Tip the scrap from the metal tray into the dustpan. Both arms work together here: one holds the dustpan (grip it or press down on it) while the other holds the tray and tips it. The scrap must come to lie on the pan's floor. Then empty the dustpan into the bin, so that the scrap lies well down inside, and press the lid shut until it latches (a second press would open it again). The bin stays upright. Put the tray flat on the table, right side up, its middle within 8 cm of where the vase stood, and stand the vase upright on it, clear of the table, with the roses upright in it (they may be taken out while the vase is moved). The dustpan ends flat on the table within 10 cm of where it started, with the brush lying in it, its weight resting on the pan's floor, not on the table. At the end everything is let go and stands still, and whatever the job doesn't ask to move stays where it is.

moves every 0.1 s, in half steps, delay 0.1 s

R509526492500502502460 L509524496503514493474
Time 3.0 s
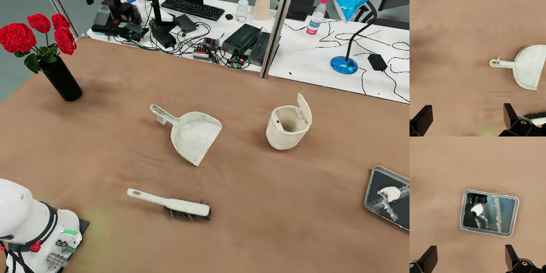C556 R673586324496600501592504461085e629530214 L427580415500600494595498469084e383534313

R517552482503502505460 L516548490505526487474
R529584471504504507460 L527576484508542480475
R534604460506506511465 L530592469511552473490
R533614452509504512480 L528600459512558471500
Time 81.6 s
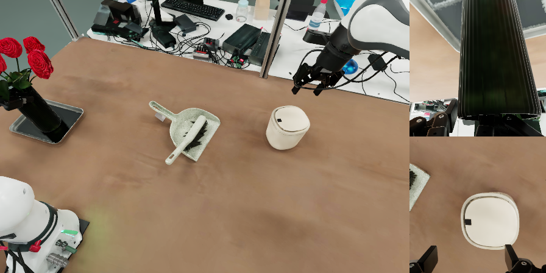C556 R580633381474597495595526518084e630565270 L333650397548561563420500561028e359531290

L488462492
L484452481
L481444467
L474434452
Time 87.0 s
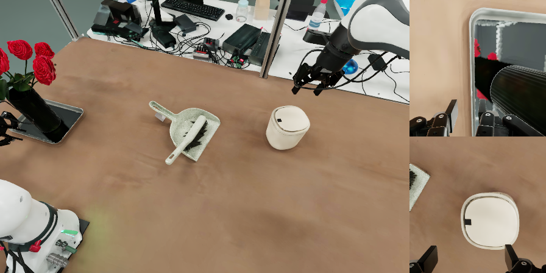C556 R580633381475597495595526518085e630565270 L314682376510593536527463589028e362533307

L500542518496504501500
L497546517494504499500
L495544515494502499500
L495536513
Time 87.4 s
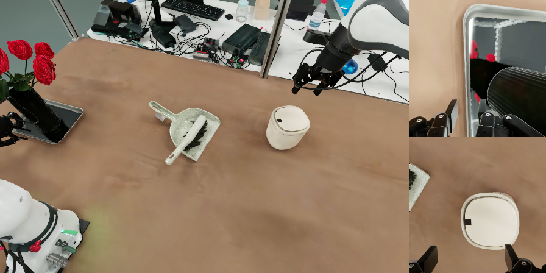C556 R580633381475597495595526518085e630565270 L315686378510593536527463589028e365535314

L496534511
L498530509
L497526507
L499526506
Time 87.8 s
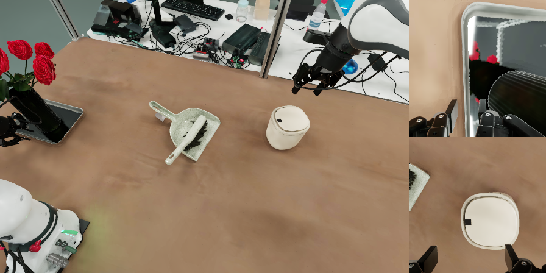C556 R580633381475597495595526518085e630565270 L314689380509593534527465589028e366537320

L500526508
L499524506
L499524506
L499522504
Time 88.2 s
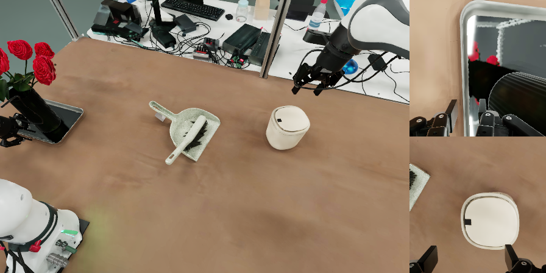C556 R580633381475597495595526518085e630565270 L314691381509593534527465589028e367538323

L501520504
L500516502
L500514502
L500512502
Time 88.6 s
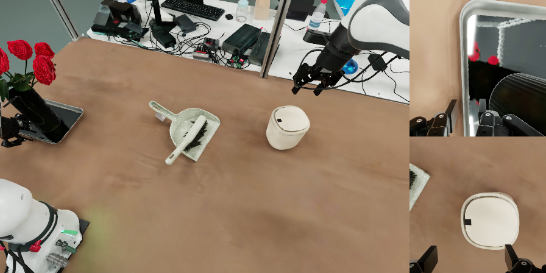C556 R580633381475597495595526518085e630565270 L314692381509594534527465590028e367539325

L500512502
L500512500
L500512500
L500512500
L502512502
L502512502
L500510500
L500508500
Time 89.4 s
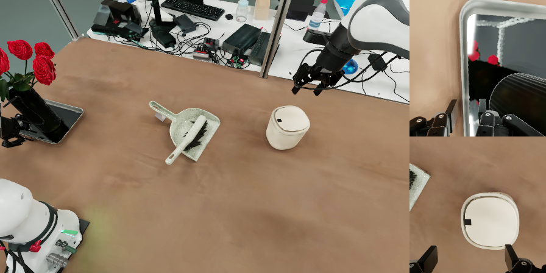C556 R580633381475597495595526518085e630565270 L314693381509594534527465589028e367540325

L500508500
L500508502
L500508502
L500508500
L500508500
L500508500
L500506500
L500506500
L500506500
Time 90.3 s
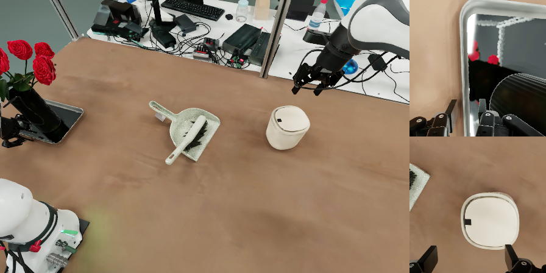C556 R580633381475597495595526518085e630565270 L314693381510594534527465589028e367540326

L500506500
L500506502
L500504502
L500504500
L500504500
L500504500
L500504500500502498472
L500504500500502498472
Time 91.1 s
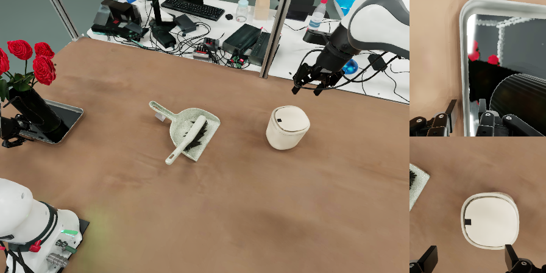C556 R580633381475597495595526518085e630565270 L314693381510594534527465589027e367540326

L500504500500502500474
L500504500500502500489
L502502502500500500494
L502502502500500500494
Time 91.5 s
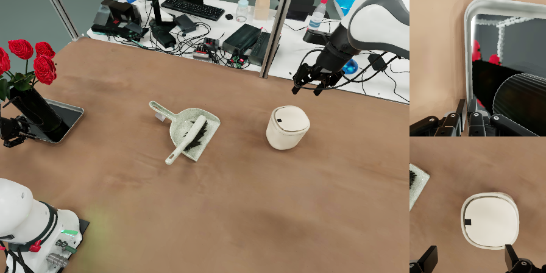C556 R580633381475597495595526518085e630565270 L314694381510593534528464589006e367540326

L502502502500500500494
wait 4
L503492503
L503482503
L507474515
L510466529
L517466552
L524466573
L528470586
L528474592
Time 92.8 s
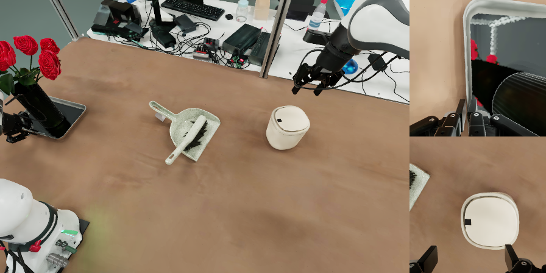C556 R580633381475597495595526518085e630565270 L316692387511593534527464589006e368540327

L525482591
L521486592
L519490590
L517492588
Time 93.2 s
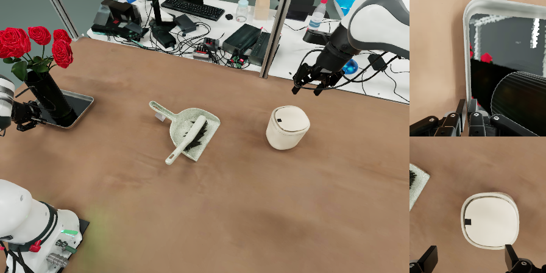C556 R580633381475597495595526518085e630565270 L321690400512593536527462589006e370542330

L515492583
L515492579
L512494565
L510496557
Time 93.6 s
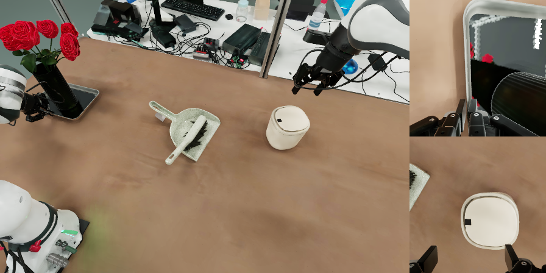C556 R580633381475597495595526518085e630565270 L325691412511593535527463589006e373546335

L507498542
L504498530
L502498520
L501498514
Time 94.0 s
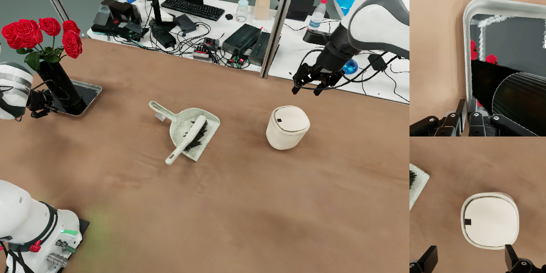C556 R580633381475597495595526518085e630565270 L326693417511593535528463589006e374548339

L501494512498500500520
L502490510498500498520
L502488510498500498520
L501490506498498498509
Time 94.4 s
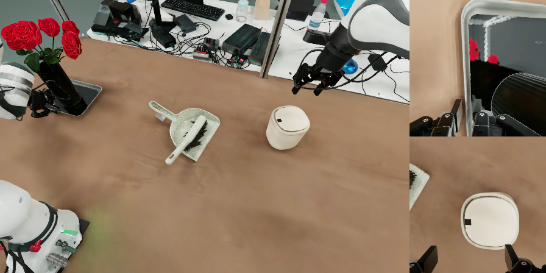C556 R580633381475597495595526518085e630565270 L326693418511593535528463589021e375549340

L500494500
L500494498
L500494498
L500494498
L500494498
L500494498
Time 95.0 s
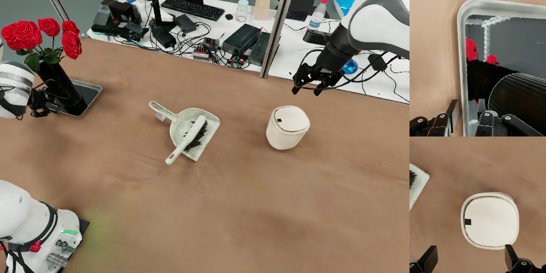C556 R580633381475597495595526518085e630565270 L326693419511593535528463589026e375549340

L500494498
L498482490
L496470482
L493450469
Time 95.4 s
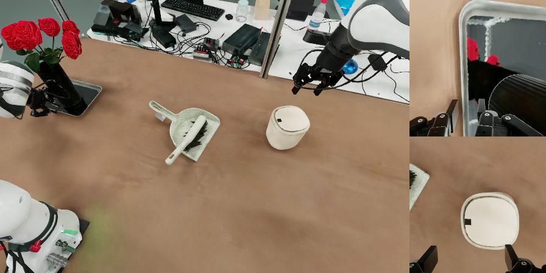C556 R580633381475597495595526518085e630565270 L325692418510594534527465589026e375549339

L494432454
L496418431
L500408414
L502408402503502495540
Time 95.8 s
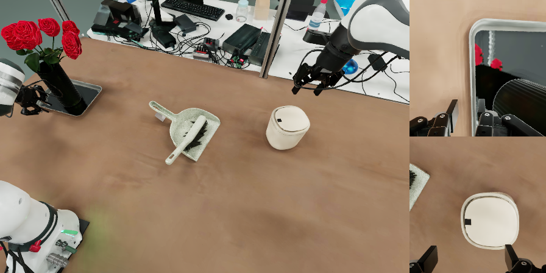C556 R580633381475597495595526518085e630565270 L320685414508594532528467590026e373544333

L502410395505502495540
L509426406507502494540
L512442422507500496540
L516456439507500496533
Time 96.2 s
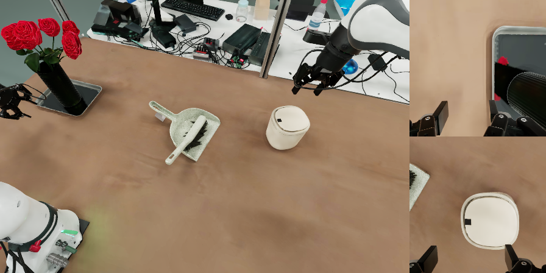C556 R580633381475597495595526518085e630565270 L316674401510594531528467590057e368536317

L517466455506500499522
L516474470506502499510
L513478477506502501500
L510482479506500501500
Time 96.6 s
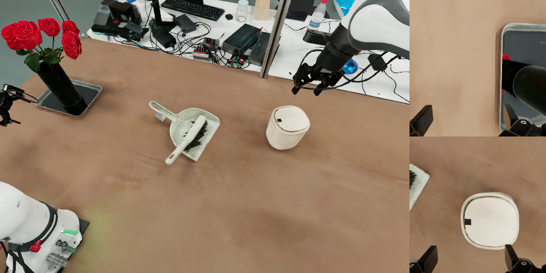C556 R580633381475597495595526518085e630565270 L316670394511594532528467590084e364532306

L508482480
L508480478506500501500
L506478478506500501500
L506478478508500498500
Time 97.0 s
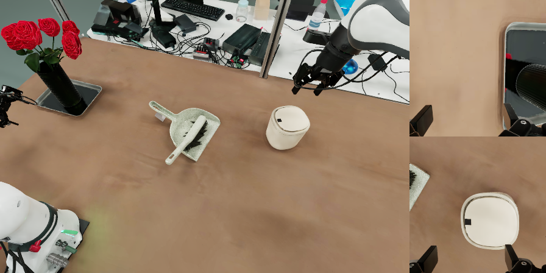C556 R580633381475597495595526518085e630565270 L316670392510595531528468590084e363532303

L507480484508500498500
L508484490508500498500
L509486494508500498500
L509488496506502501500
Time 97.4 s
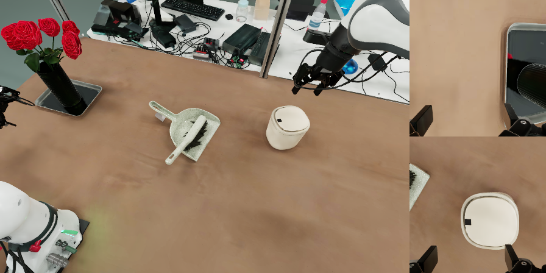C556 R580633381475597495595526518085e630565270 L316668390510594532527467590084e361531299

L509488496506502501500
L509490496506502501500
L509488496506500501500
L509488496506500501500
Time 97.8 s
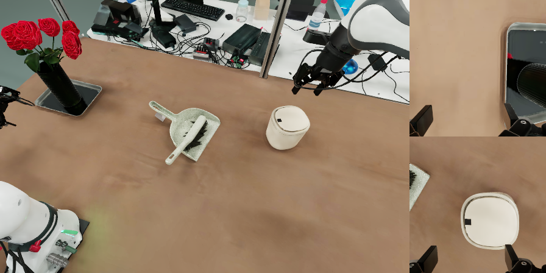C556 R580633381475597495595526518085e630565270 L316668390510594531528467590084e361531299

L509488496506500501500
L509488496506500501500
L509488496508500500500
L510488498506500499500
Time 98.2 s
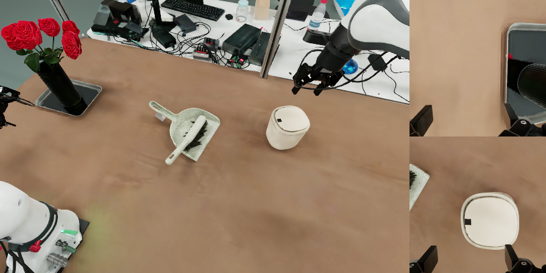C556 R580633381475597495595526518085e630565270 L316668390510594532528467590084e361531299

L508490498506502499500
L506492499
L505492497
L505494497
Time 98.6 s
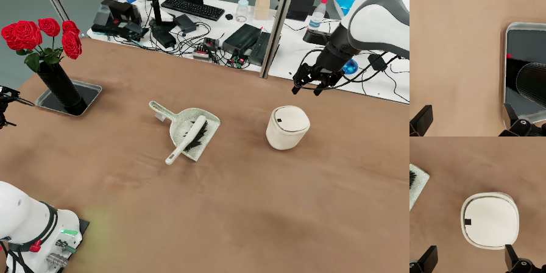C556 R580633381475597495595526518085e630565270 L316668390510594532527466590084e361531298

L505494497
L505494497
L506492499
L506492499
L504492499
L503494497
L502496498
L502496498
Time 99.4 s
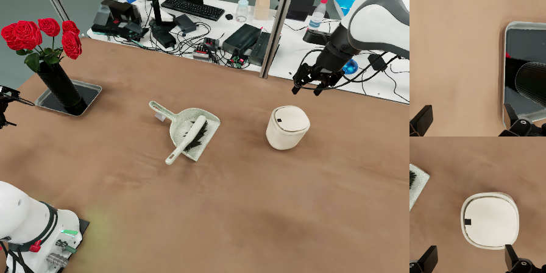C556 R580633381475597495595526518085e630565270 L317668390511594533527466590084e361531297

L502496498
L502496498
L502496498
L502496498
L502496498
L502496500
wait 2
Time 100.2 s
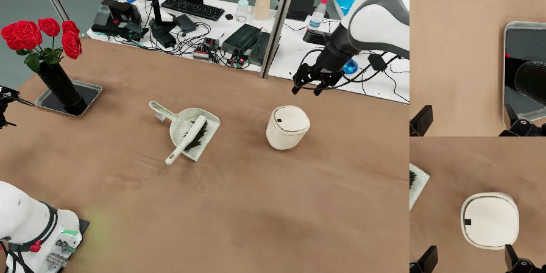C556 R580633381475597495595526518085e630565270 L317667389511593534528465589084e360531296

hold
hold
hold
hold
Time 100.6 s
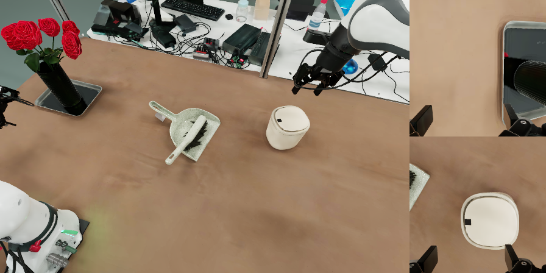C556 R580633381475597495595526518085e630565270 L317667389511593534528464589084e360531295

done
